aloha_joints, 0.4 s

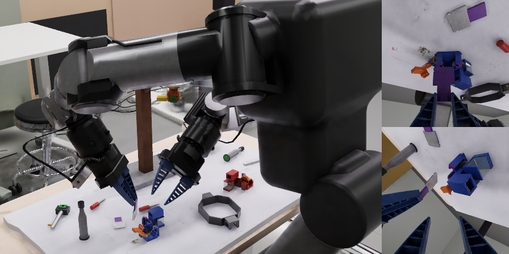R joints -34 -21 46 -79 -84 50 -32, 284 142 102, -8 84 -53, -59 -47 -66, 38. L joints -71 51 -89 -63 121 74 40, 325 199 100, -39 -28 -88, 57 -82 0, 17. Camera -554 884 768, 65 -65 -40, -71 -70 0
[-1.246, 0.889, -1.545, -1.095, 2.119, 1.286, 0.694, 0.17, -0.589, -0.370, 0.810, -1.384, -1.474, 0.874, -0.555, 0.38]

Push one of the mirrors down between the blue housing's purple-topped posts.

[-1.231, 0.835, -1.535, -1.000, 2.151, 1.331, 0.731, 0.00, -0.605, -0.385, 0.838, -1.384, -1.497, 0.851, -0.553, 0.38]
